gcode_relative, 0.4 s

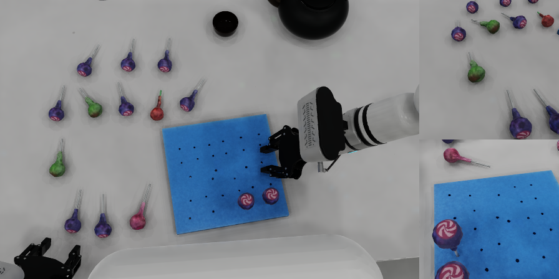R 316 -102 24, 6 58 -81, 100 -10 1, 31. L 189 256 37, 60 -20 -77, -31 -95 0, 45. Camera 103 20 774, 33 -3 -94, -8 -100 0

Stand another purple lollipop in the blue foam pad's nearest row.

T1 G91 G1 X0.0 Y0.0 Z0.0 A0.0 B0.0 C0.0 S30.6
T2 G91 G1 X29.1 Y-7.8 Z-15.9 A0.2 B0.0 C0.0 S34.7
